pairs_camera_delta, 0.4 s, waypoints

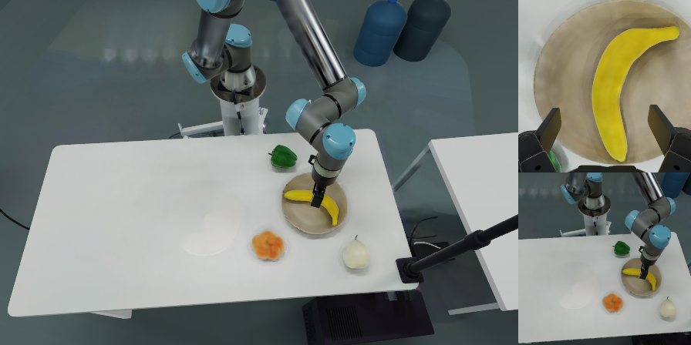R 188 62 1001, -2 48 88, -28 84 -46, 88. Camera 970, 2 -48 -88

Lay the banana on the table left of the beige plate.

position x=+0 y=+3 z=+4 rotation rx=+0.0 ry=+0.0 rz=+0.0 grip=-17
